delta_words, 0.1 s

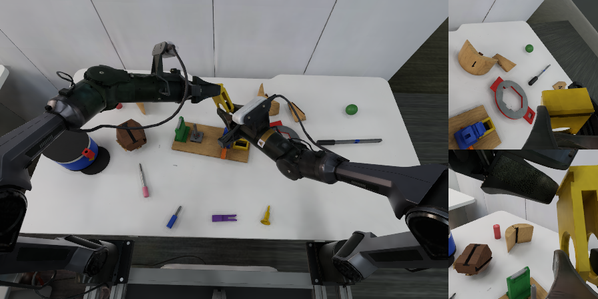R 12 484 354, -68 17 71, 73 3 69, 23. L -30 419 365, 85 39 34, 52 -63 -58, 56. Camera 765, 2 90 44, 100 -2 0

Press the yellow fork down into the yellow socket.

R close 23 L left 10 up 1 near 2 tipnear 1 ccw 1 close 1
